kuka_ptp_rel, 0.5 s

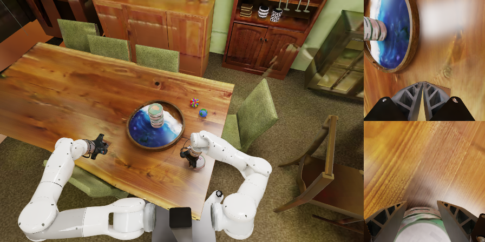R joints 148 54 -163 -97 -8 48 77, 379 -34 32, -3 21 -98, 99 14 0, 44. L joints -117 -17 130 -98 -5 -27 -42, 424 454 199, 46 -22 -86, -78 36 -51, 0. Camera -117 -8 1259, 56 1 -83, -1 -100 -2

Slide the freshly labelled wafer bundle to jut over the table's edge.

R: PTP_REL {A1 -0.73, A2 -6.29, A3 1.56, A4 -0.79, A5 1.38, A6 -5.46, A7 0.19}
R: GRIP(43.9)
